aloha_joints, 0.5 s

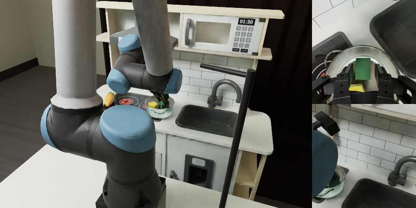R joints -180 -78 145 -182 -106 31, 428 68 59, 40 -27 -87, -56 -83 0, 35. Camera -379 -203 520, 82 30 -49, 35 -94 1
[-3.138, -1.364, 2.538, -3.171, -1.848, 0.543, 0.41]

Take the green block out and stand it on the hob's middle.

[-3.138, -1.386, 2.533, -3.149, -1.849, 0.544, 0.42]
